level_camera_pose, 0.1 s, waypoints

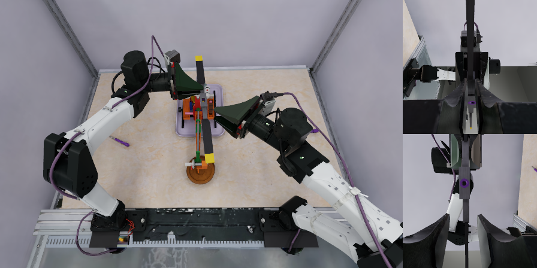R 39 501 347, -77 0 64, -1 100 0, 39. L -19 505 443, 100 1 9, 1 -100 -1, 10. Camera 855, -2 87 49, 100 2 0
R510625337423500564499600500039 L495626361600501509501400499010

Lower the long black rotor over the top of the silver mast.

R509626337423500564500600500039 L495626361600501509501400499000
